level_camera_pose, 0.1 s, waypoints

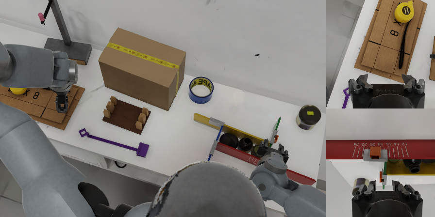R 362 1209 472, 28 71 65, -92 0 40, 39. L -339 1206 635, -15 97 20, 1 -20 98, 85. Camera 1300, 0 90 44, 100 0 0
R590802368528571565408500540039 L415802409485597520501480598085

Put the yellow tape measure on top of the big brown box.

R590802368529570565408500540040 L409801412483597518506482598085
